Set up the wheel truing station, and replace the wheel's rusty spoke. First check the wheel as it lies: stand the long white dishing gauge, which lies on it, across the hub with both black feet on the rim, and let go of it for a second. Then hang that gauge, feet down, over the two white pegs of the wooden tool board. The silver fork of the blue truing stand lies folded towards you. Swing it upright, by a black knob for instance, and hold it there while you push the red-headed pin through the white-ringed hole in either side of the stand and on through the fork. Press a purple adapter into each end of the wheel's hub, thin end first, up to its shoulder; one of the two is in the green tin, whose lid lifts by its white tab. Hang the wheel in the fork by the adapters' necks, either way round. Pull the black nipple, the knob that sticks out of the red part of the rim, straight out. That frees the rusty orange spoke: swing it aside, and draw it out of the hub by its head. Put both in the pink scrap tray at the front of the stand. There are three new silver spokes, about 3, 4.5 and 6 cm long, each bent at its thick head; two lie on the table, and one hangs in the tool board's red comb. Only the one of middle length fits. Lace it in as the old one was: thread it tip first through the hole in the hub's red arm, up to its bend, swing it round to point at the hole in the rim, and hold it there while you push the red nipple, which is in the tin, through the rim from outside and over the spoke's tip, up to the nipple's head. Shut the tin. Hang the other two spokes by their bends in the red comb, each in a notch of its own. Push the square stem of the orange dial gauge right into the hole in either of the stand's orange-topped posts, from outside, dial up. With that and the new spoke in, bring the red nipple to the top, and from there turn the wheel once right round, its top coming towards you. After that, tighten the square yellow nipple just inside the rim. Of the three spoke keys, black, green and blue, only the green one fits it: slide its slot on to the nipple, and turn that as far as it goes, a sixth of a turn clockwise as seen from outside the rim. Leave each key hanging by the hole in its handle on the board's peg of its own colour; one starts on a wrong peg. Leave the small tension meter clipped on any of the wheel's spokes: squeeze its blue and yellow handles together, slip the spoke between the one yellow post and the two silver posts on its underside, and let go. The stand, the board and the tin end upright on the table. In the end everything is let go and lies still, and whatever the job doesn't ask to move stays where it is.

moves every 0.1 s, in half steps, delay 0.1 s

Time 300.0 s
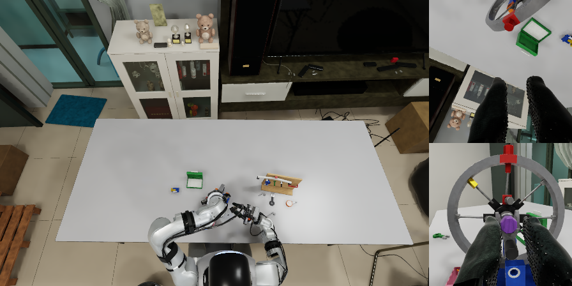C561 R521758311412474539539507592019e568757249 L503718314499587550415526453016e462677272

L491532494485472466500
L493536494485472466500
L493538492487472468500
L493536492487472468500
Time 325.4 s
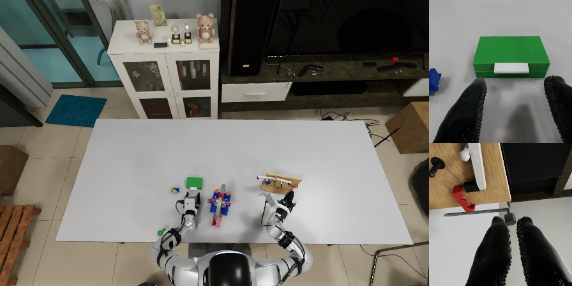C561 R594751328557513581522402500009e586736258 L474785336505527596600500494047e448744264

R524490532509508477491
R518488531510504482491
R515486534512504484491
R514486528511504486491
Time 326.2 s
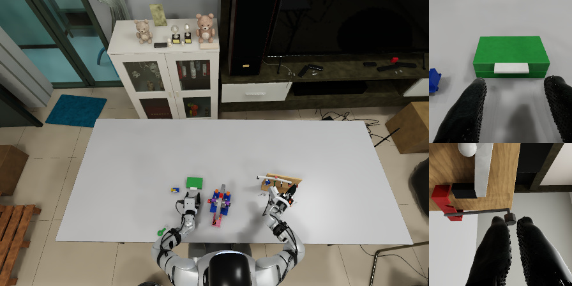C561 R600754335565501576503400498009e581738266 L474785336505527596600500494047e448744264

R507480522510500490491
R502476519510500494491
R501474513509500496491
R500474510511498498491
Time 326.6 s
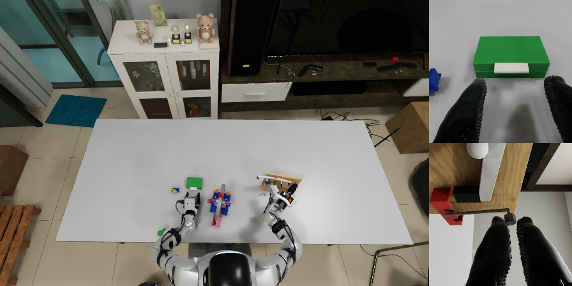C561 R601755337565498576500400498009e579739267 L474785336505527596600500494047e448744264

R497474512511498498491
R497474512511498498491
R497474512511498498491
R498478508509498498491
R501484506506498499491
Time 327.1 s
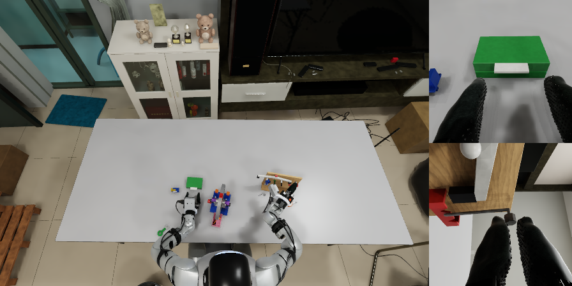C561 R601754338565496576499400496009e579739268 L474785336505527596600500494047e448744264

R502490502
R502494500
hold
hold
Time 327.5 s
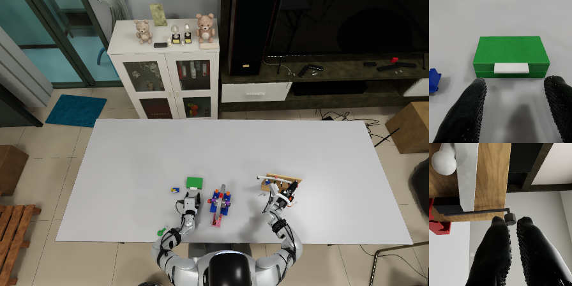C561 R601752339564494576499400493009e579739268 L474785336505527596600500494047e448744264

hold
hold
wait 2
R501514496508502508491
R501526494519504517491
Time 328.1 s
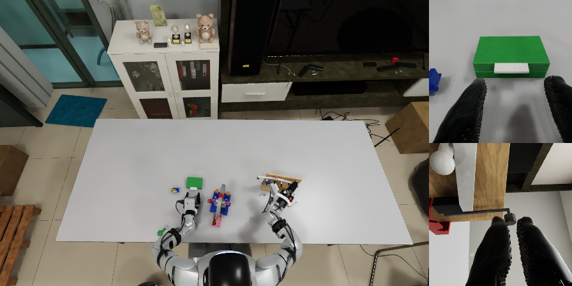C561 R601752338565494576499400493009e579739268 L474785336505527596600500494047e448744264

R501538496515502516491
R502542500508502508491
R502542500
R500538500
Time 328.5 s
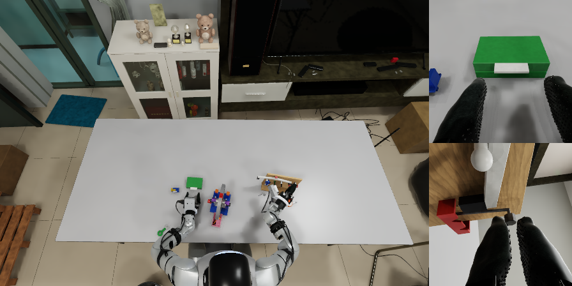C561 R601758338566493574506401485009e577743267 L474785336505527596600500494047e448744264

R498532500
R496522501
R496520501
R496520501
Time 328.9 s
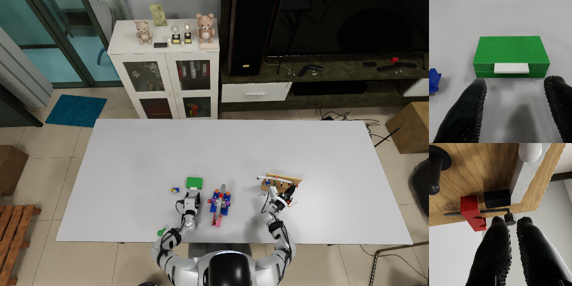C561 R602762338567492574505401485009e574745267 L474785336505527596600500494047e448744264

R494524501
R494522501
R494522501
R493518503
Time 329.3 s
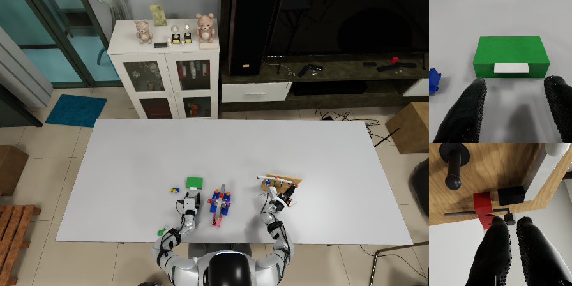C561 R602765337567492574505401485009e573746268 L474785336505527596600500494047e448744264

R493512503
R493506503
R491504502
R491504502
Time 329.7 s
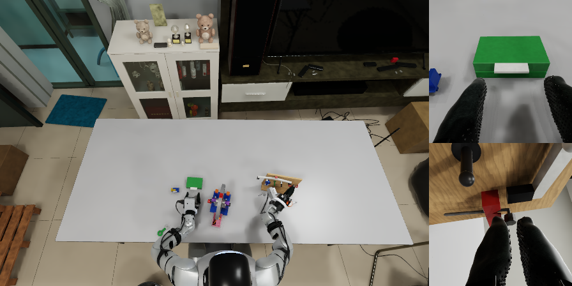C561 R602766337567492574505401485009e572746268 L474785336505527596600500494047e448744264

R491506502
R493504503
hold
hold
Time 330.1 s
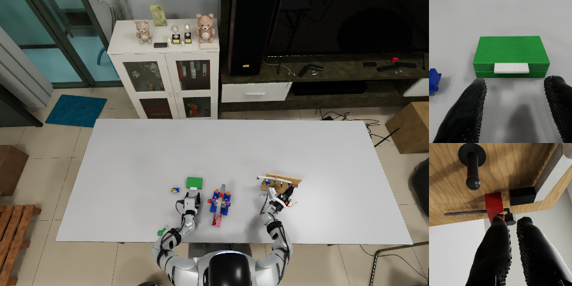C561 R601767338566493574505401485009e572746268 L474785336505527596600500494047e448744264

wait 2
R500504500
R500508500
R500512500
R500512500
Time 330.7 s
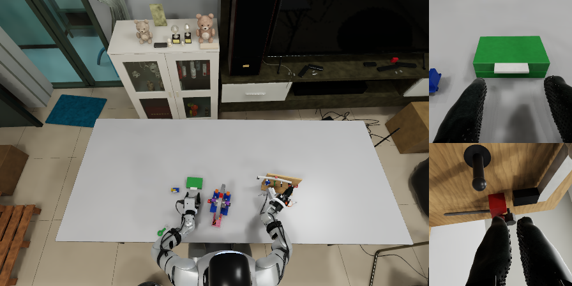C561 R601768338566493575506401485009e572747268 L474785336505527596600500494047e448744264

R500508498
R500506498
R500504498
R502504498
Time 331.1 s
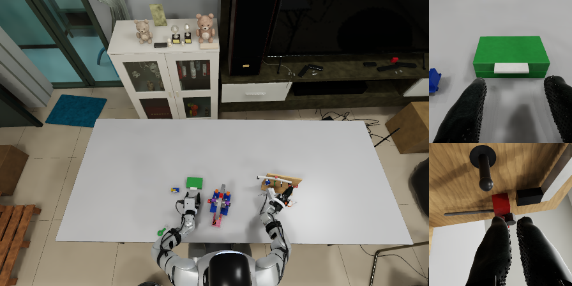C561 R601768338566492574505401484009e571747268 L474785336505527596600500494047e448744264

R500504498498500502514
R500504498498500502512
R502504498498500502509
R504502499
hold
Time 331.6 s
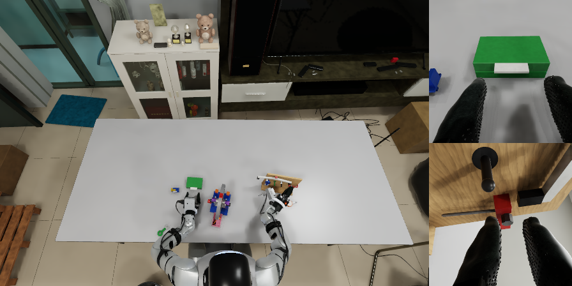C561 R600769338566492575506401485020e571747268 L474785336505527596600500494047e448744264

hold
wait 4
R482502480
R464504459
R455492463497494514500
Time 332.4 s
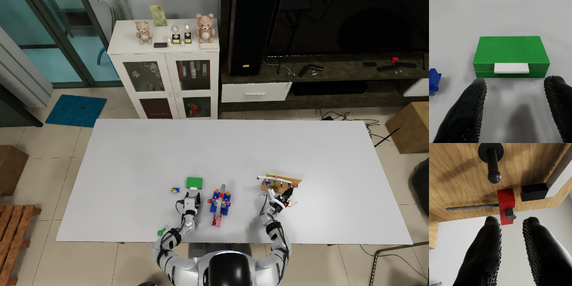C561 R599770335566494575506401487020e572747267 L474785336505527596600500494047e448744264

R460476479494488527500
R466468495492486537500
R463476500490484543500
R471474502488484543500
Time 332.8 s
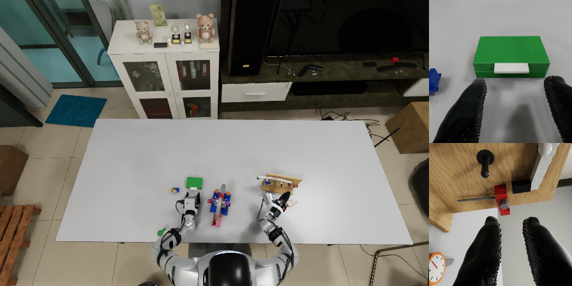C561 R594767331562507578520402493020e578745261 L474785336505527596600500494047e448744264

R473474500488484543500
R473474502488484543500
R471474502490484545500
R475478501488486543500
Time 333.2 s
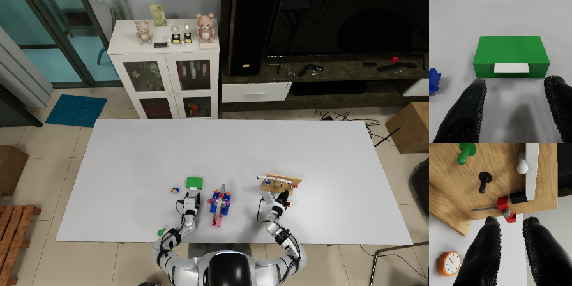C561 R590764331550528582544410504020e583740259 L474785336505527596600500494047e448744264

R473480500490486543500
R473488502490484543500
R475492503490484543500
R474498505492484543500
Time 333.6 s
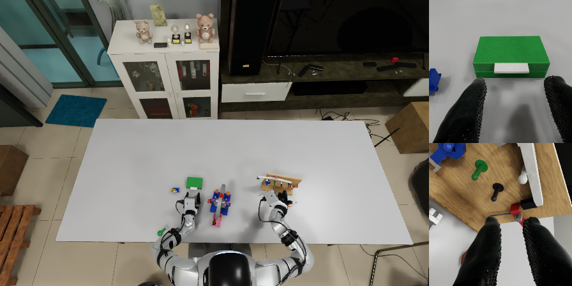C561 R586763330534546582563424516020e587734256 L474785336505527596600500494047e448744264

R472506504490486543500
R474516505490486543500
R478522505491486541500
R481530504493486541500
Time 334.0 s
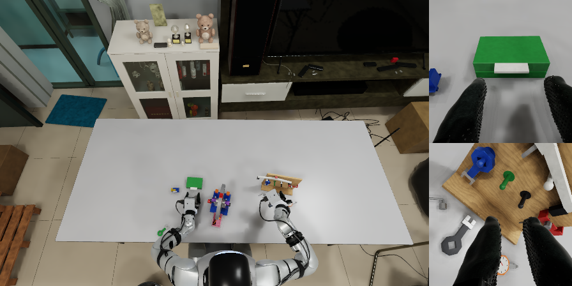C561 R581767330513559579578444529020e589732254 L474785336505527596600500494047e448744264

R480532506493486541500
R480534506493486541500
R476538505491486541500
R485526503494492527500
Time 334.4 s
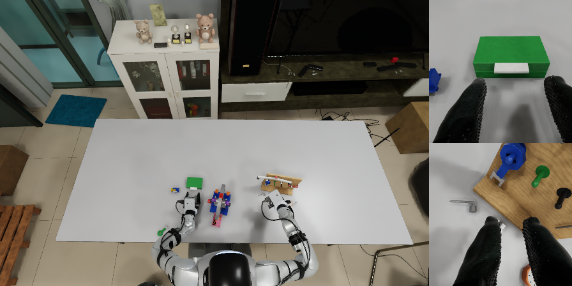C561 R577775330491565575586467539020e589732253 L474785336505527596600500494047e448744264

R489524502495492523500
R489520504497492524500
R488522506497492524500
R493512505498494516500
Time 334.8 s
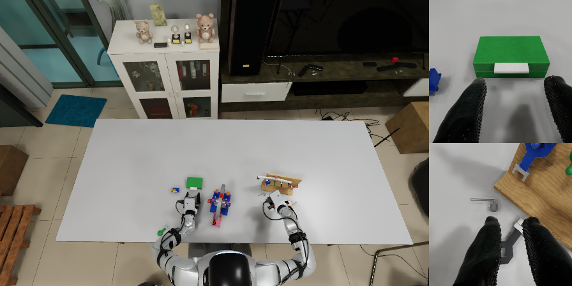C561 R574781329477567570588484545020e587735254 L474785336505527596600500494047e448744264

R495508505499494512500
R495508505499496512500
R493510505499496514500
R493510505499496514500
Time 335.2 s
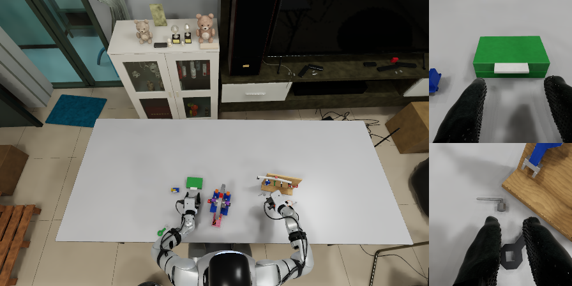C561 R573784329469566568587492548020e586736255 L474785336505527596600500494047e448744264

R493510505499496512500
R493510505499496512500
R497504503500498508500
R499500504
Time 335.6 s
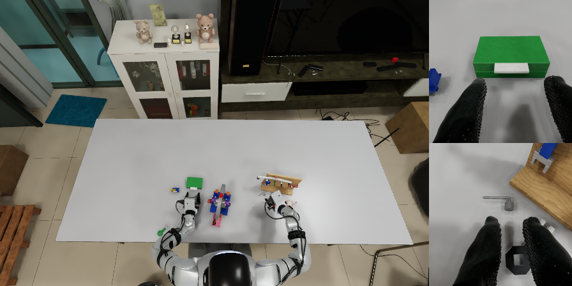C561 R572786329463566566587499550020e585738256 L474785336505527596600500494047e448744264

R499494504
R497494505
R497494505
R497494505
R499494504
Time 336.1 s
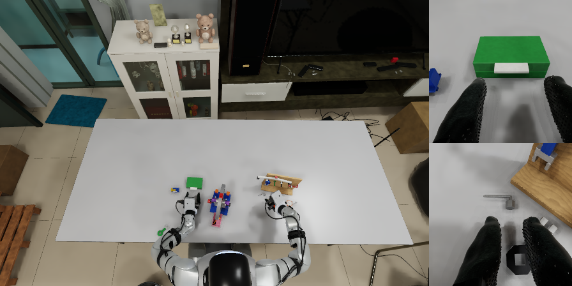C561 R572787329462565565587500550020e585738257 L474785336505527596600500494047e448744264

R499494504
R499494504
hold
hold
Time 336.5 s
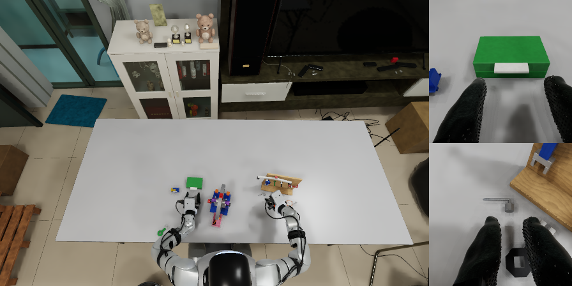C561 R572786329462565566587500550020e585738257 L474785336505527596600500494047e448744264

hold
R496510509500504500500
R492518517500506500500
R494524517498508500500
R503522507497506497500
R503518505497504497500
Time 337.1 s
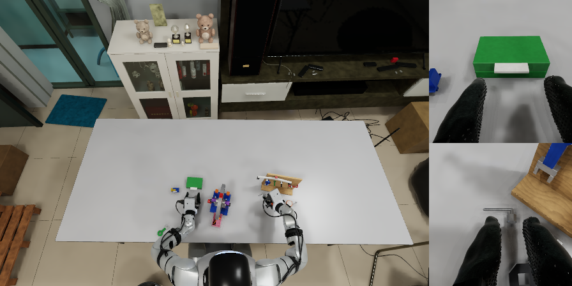C561 R570788332463563568588500548020e583740259 L474785336505527596600500494047e448744264

R501518504
R498518508498504500500
R499516504
R499514506
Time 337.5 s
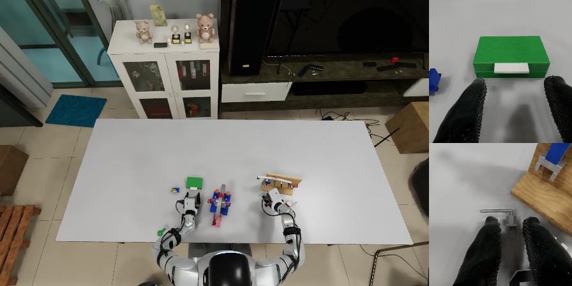C561 R570790334464564568589501546020e581741260 L474785336505527596600500494047e448744264

R499514506
R497516505
R500514502498500498480
R500508498498498498480
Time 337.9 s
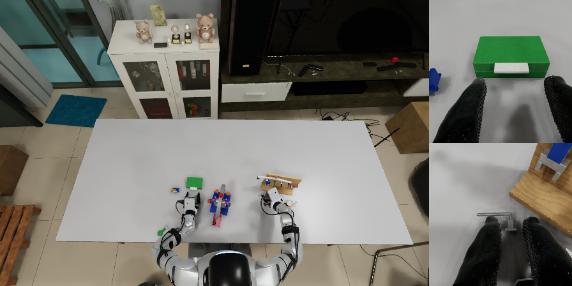C561 R569791335465564568589500545015e580742262 L474785336505527596600500494047e448744264

R500504498498498498491
R501506496498498500491
R501506496498500500491
R501504496
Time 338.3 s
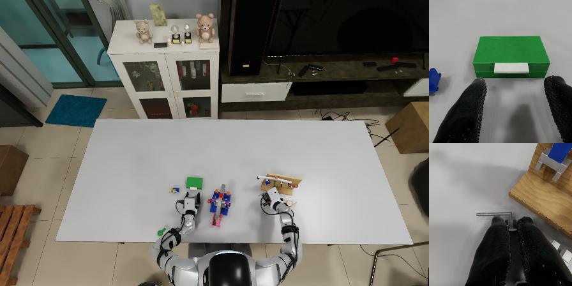C561 R569792335465564569589500546009e580742262 L474785336505527596600500494047e448744264

R500504498
R498504498
R503504497
R503504497
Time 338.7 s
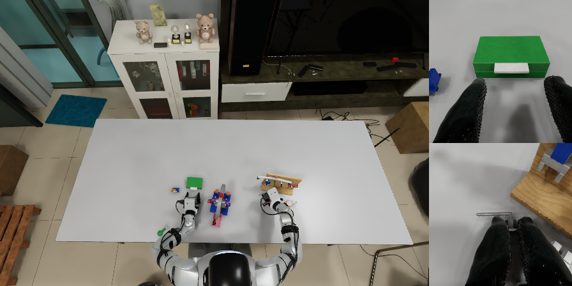C561 R569792335464564568589500546009e580742262 L474785336505527596600500494047e448744264

R503504497
R503504497
R503504497
R503504497
R502504498
R502504498
R500504498
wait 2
R500480500505500487491
R500456500514500474491
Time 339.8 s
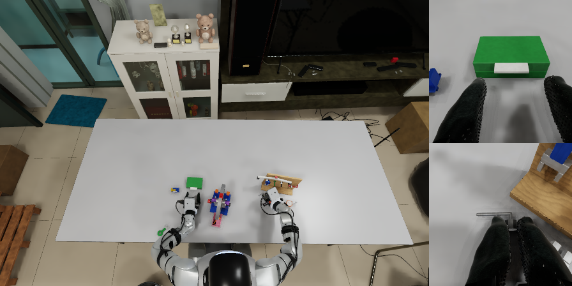C561 R569792335465564568589499546009e580742262 L474785336505527596600500494047e448744264

R507430497516502467491
R505406503520504467491
R511396507522508466491
R512402503522508464491
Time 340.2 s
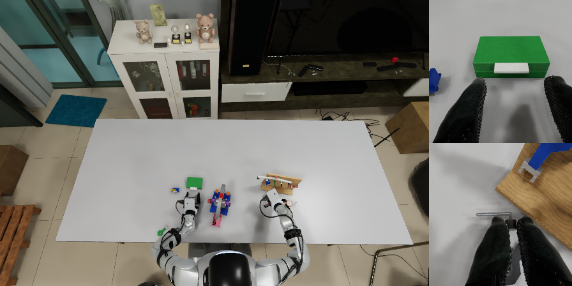C561 R574784332482567572588478542009e585738257 L474785336505527596600500494047e448744264

R515408499522510464491
R518408500523510462491
R520410500523510462491
R523412499521510462491
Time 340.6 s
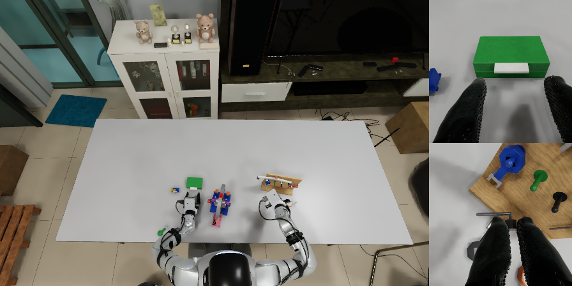C561 R578771330503563578582454534009e588733254 L474785336505527596600500494047e448744264

R525422499521510462491
R528428502519510459491
R531436509521510460491
R534444512522510458491
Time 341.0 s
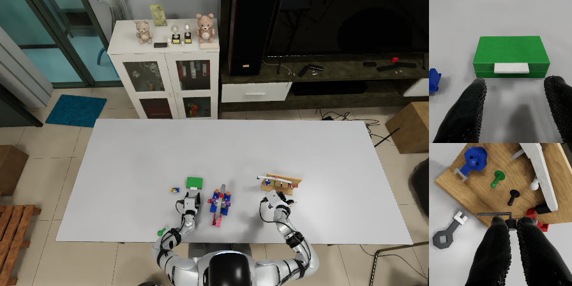C561 R583761329523554581570433525009e589730255 L474785336505527596600500494047e448744264

R538458515522510458491
R537464518522510458491
R538476523522510458491
R541486526520512457491
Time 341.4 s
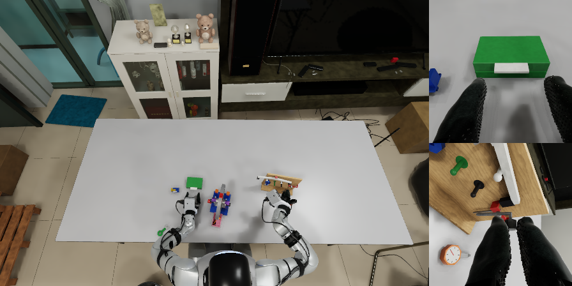C561 R590757330540540583552416515009e588731256 L474785336505527596600500494047e448744264

R545494528520512455491
R542496532520510455491
R527492525515504471491
R521490523514504474491
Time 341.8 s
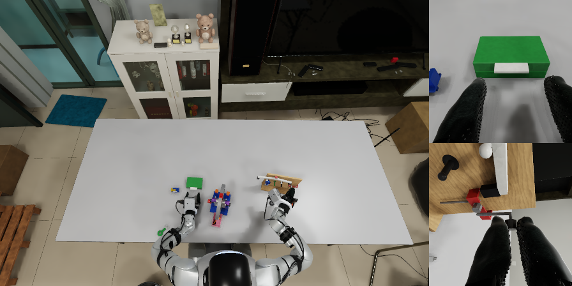C561 R598759333554522581530405506009e586735260 L474785336505527596600500494047e448744264

R521488523516504475491
R523490526516504473491
R514486520512500482491
R510484519512500484491
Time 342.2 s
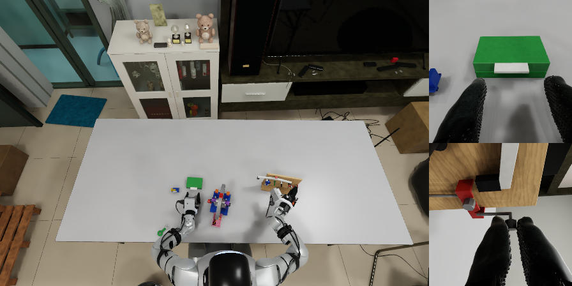C561 R603760335560511579516401501009e583738262 L474785336505527596600500494047e448744264

R506484518513500487491
R508486520513500487491
R508486518511498486491
R508486520511498486491
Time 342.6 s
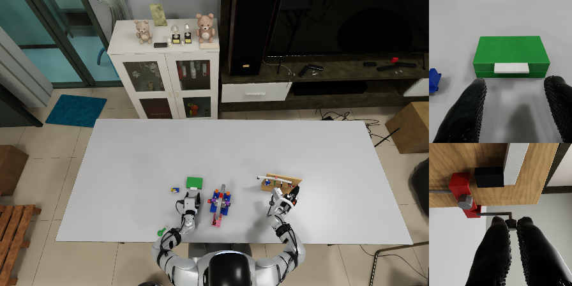C561 R605760336562503578507400498009e581739263 L474785336505527596600500494047e448744264

R506488520511500486491
R500488518510498492491
R497486514507496495491
R493484513507494497491
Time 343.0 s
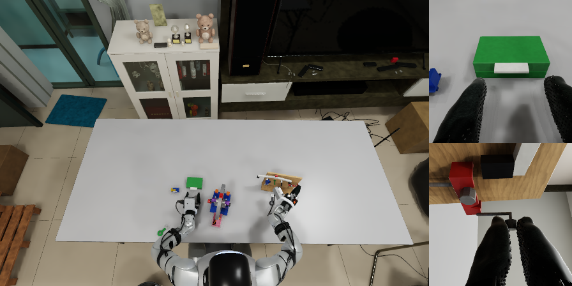C561 R608761337564498577501400496009e579741265 L474785336505527596600500494047e448744264

R491482512506494499491
R491484512506494499491
R491482512506494499491
R491486512506496499491
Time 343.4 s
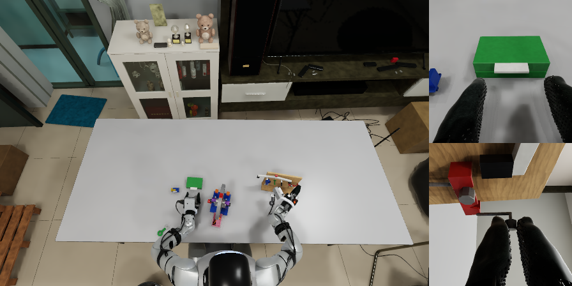C561 R607761337563497577500400496009e579741265 L474785336505527596600500494047e448744264

R494490509
R499494504
hold
hold
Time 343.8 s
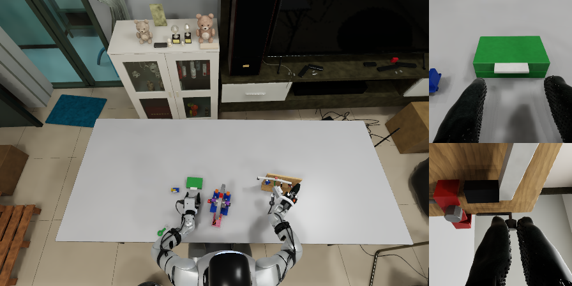C561 R606759338562495578500400493009e579740266 L474785336505527596600500494047e448744264

hold
hold
hold
hold
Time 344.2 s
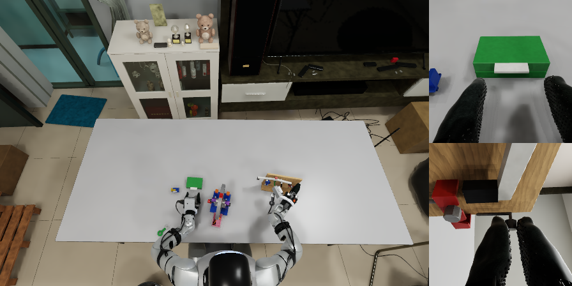C561 R606759338562495578500400493009e579741266 L474785336505527596600500494047e448744264

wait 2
R498510500503502505491
R498518502506502510491
R500522500506502510491
R500524498503502507491
R501524496
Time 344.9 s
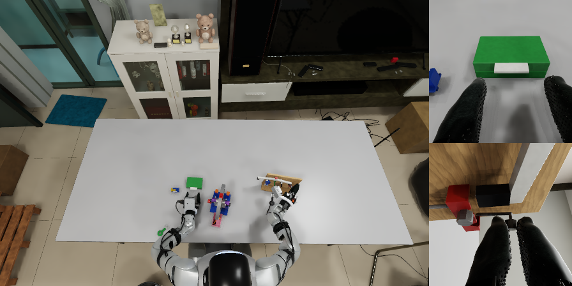C561 R606761339563495578503400491009e578742266 L474785336505527596600500494047e448744264

R501522496
R503520497
R500520498
R498520498
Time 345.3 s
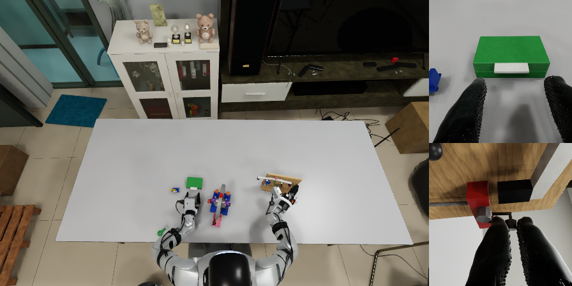C561 R606765338564496577505401490009e576744267 L474785336505527596600500494047e448744264

R496514499
R496506499
hold
hold
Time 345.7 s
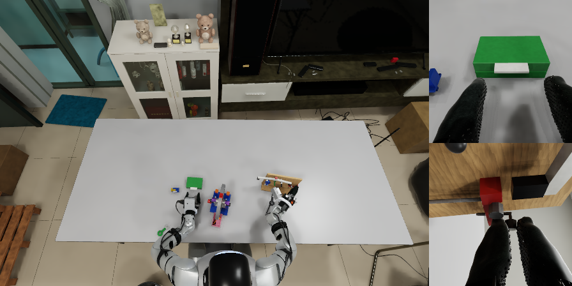C561 R606766338564496577505401490009e575744267 L474785336505527596600500494047e448744264

R496502501
hold
hold
hold
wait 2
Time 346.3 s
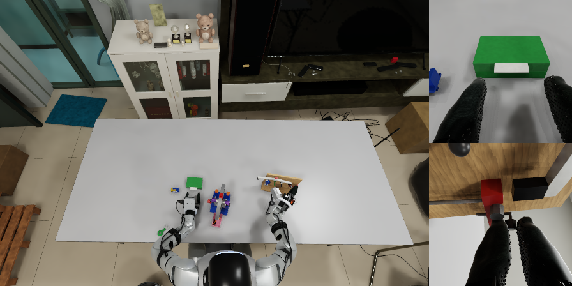C561 R606767338564496577505401491009e575744267 L474785336505527596600500494047e448744264

R500506500
R500510500
R498514500
R498514500
R498510502
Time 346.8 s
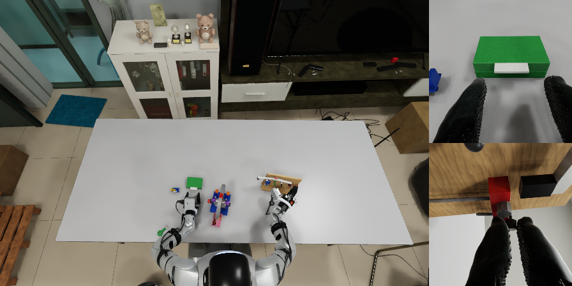C561 R606768338564496577505401491009e575745267 L474785336505527596600500494047e448744264

hold
hold
hold
R500498500500502500514
